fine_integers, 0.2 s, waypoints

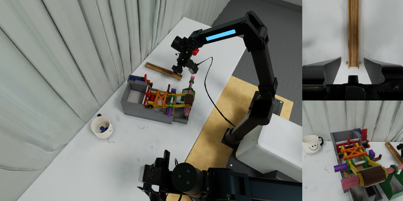R 467 -230 72, 23 4 -97, 11 -99 -1, 49. L 261 379 281, 77 36 -52, -42 91 1, 44. Camera 192 420 874, 30 -42 -86, -83 -56 -1
46686,-22975,7211,-30912,-1731,-3711,4950,26132,37882,28110,-4544,20859,2699,4422

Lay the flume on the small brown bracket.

46550,-22985,7087,-30922,-1718,-3549,4944,26133,37884,28117,-4544,20857,2700,4524
